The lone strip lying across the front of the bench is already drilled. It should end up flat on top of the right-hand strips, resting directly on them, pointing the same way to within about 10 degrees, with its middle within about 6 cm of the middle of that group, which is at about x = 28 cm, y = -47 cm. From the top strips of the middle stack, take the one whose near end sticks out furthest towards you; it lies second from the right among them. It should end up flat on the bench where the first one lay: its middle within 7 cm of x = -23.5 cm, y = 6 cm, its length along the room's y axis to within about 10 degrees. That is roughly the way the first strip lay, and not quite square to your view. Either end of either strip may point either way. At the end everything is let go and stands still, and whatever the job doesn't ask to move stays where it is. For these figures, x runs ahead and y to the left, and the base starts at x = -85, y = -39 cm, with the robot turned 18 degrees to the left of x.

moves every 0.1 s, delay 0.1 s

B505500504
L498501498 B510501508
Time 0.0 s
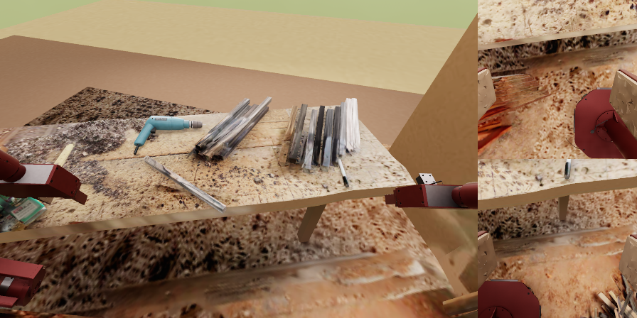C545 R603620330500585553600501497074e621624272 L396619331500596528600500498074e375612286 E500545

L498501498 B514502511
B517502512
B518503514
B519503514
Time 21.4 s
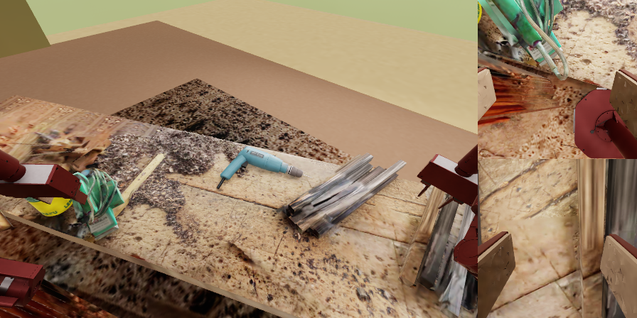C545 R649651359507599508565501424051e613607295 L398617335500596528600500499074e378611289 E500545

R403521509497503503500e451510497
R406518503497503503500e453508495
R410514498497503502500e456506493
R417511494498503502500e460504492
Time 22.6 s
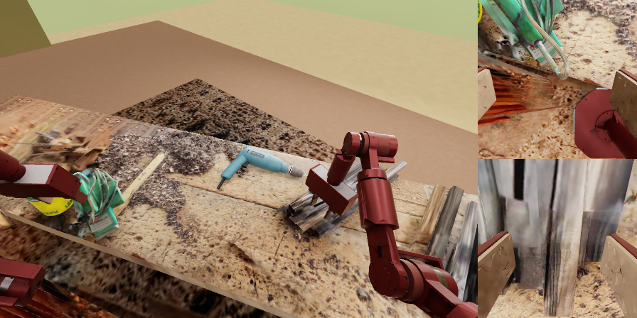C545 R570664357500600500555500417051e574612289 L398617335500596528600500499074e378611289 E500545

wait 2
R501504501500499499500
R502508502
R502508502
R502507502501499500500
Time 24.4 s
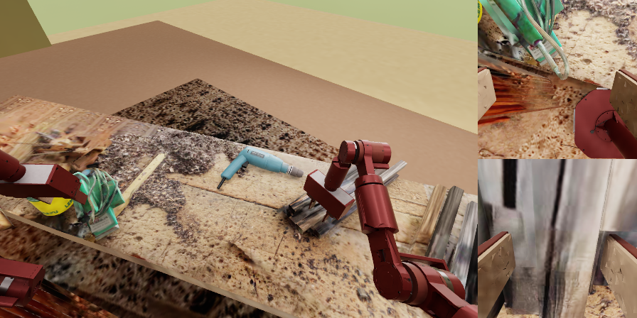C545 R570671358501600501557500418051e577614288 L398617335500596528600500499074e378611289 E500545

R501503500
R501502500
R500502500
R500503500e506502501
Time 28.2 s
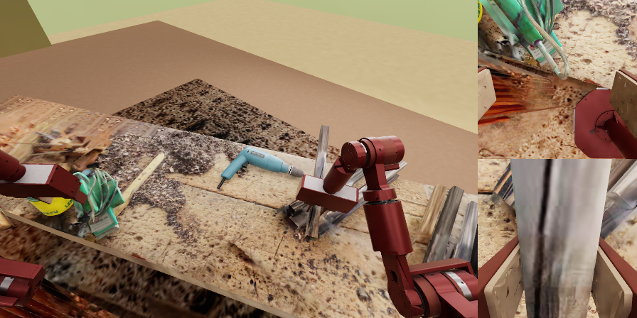C545 R559654347499598517598504479030e586623282 L398617335500596528600500499074e378611289 E500545

R473515446500453496490e520518480
R475516441499455497490e520516480
R480516440497459497490e518513482
R486515446497465497490e515510484
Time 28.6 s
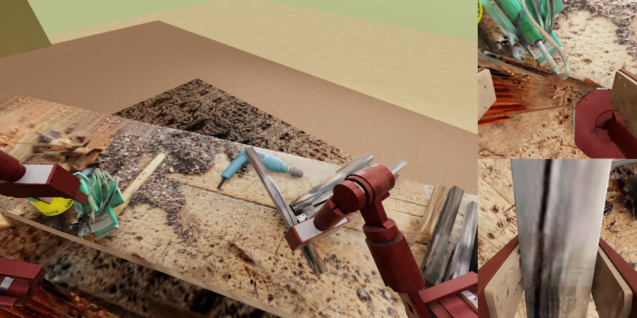C545 R547661321493599512584499554030e595630274 L398617335500596528600500499074e378611289 E500545

R492512457498474498490e511508487
R496507474498485499490e507505492
R498502490499495500490e503501498
R499500498
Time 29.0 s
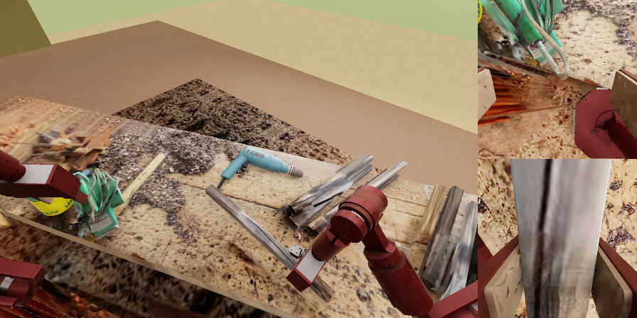C545 R545664309492599508569500573030e598633270 L398617335500596528600500499074e378611289 E500545

hold
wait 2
R500506499
R500512499499499499490
R501513499
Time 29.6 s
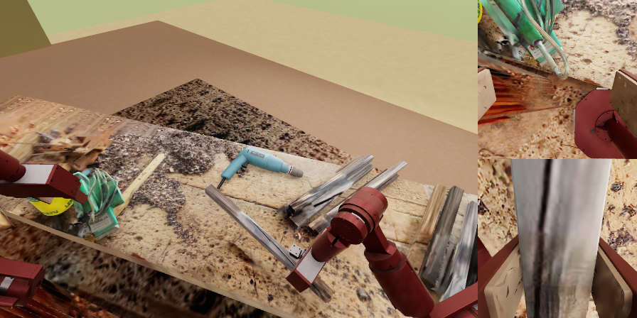C545 R544666309492599508568500573030e599633269 L398617335500596528600500499074e378611289 E500545

R501512500499500499490
R500511500
R500510499499500499490
R500508499
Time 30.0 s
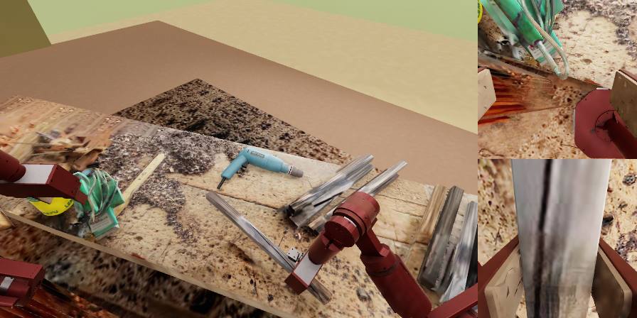C545 R545672309494600506568500573030e599634268 L398617335500596528600500499074e378611289 E500545

R500507500
R500507500
R500506499499499499490
R500506499
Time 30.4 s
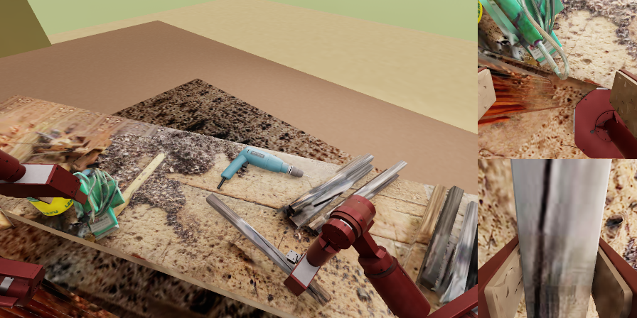C545 R545674309494600505568500573030e600635267 L398617335500596528600500499074e378611289 E500545

R500506500
R500505500
R500504499
R500504499499500499490
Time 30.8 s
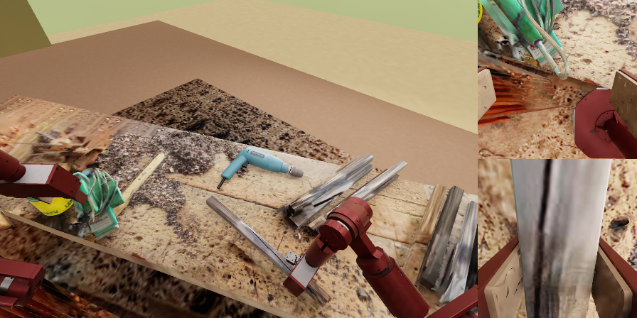C545 R545676309495600505568500573030e600635266 L398617335500596528600500499074e378611289 E500545

R500504500
R500503500
R500502500
R500502500
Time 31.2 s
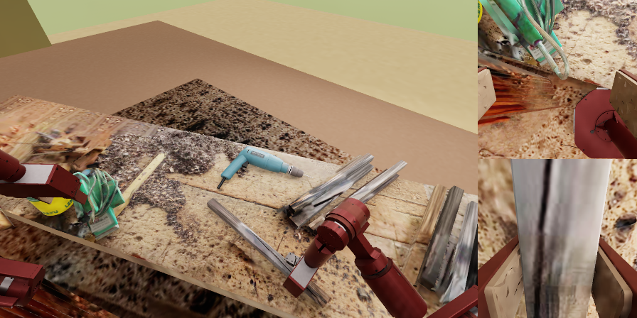C545 R545678309496600504568500573030e600635266 L398617335500596528600500499074e378611289 E500545

R500503500
R500503499
R500502499
R500502500
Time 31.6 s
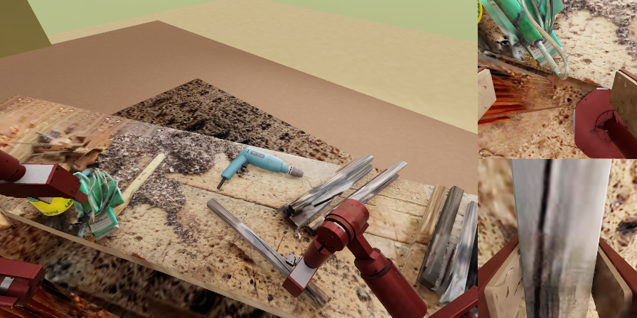C545 R545679309496600504568500573030e600635266 L398617335500596528600500499074e378611289 E500545

R500502500
R500502500
R500503500
R500503500499500499490
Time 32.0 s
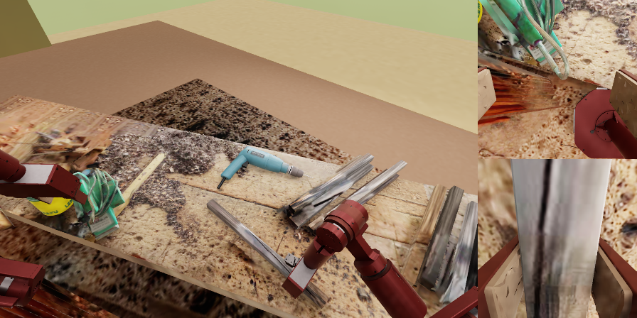C545 R545680309496600504568500573030e600635265 L398617335500596528600500499074e378611289 E500545

R500502499
R500501500
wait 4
R500500499500500500532
R500500499500500500532
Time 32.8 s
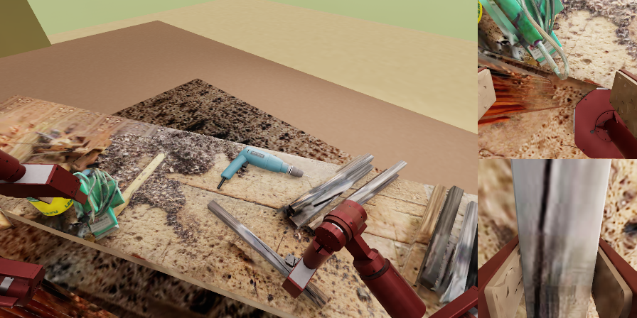C545 R545680309496600503568500573043e600635266 L398617335500596528600500499074e378611289 E500545

R500501500500500500518
hold
hold
hold
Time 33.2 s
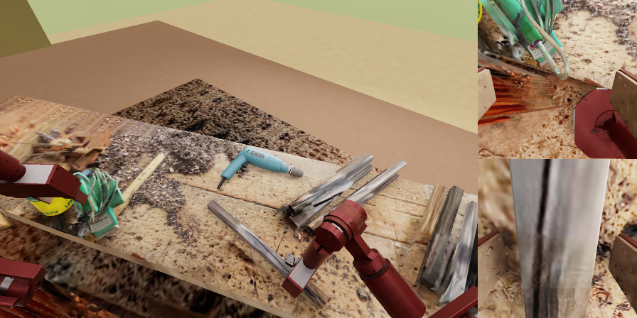C545 R545681309496600504568500573061e599635266 L398617335500596528600500499074e378611289 E500545

R500490500
R500480500
R499464501
R499452500
R499449501
